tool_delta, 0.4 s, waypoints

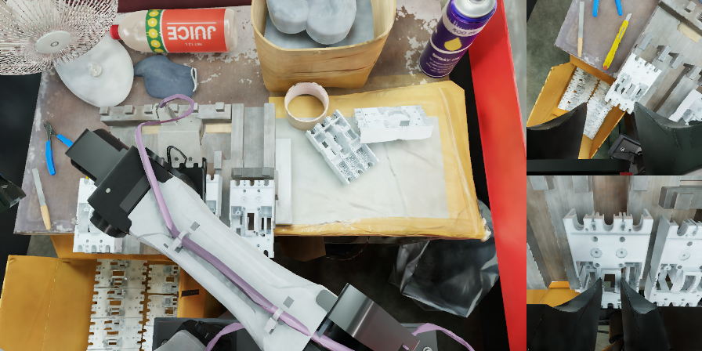R -154 582 82, 2 97 24, 100 -2 -1, 20. L -390 449 79, -24 86 44, 87 -1 49, 56. Camera 706, -7 97 23, 100 7 0

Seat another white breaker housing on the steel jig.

R500503506500500500480 L500499500499500501499
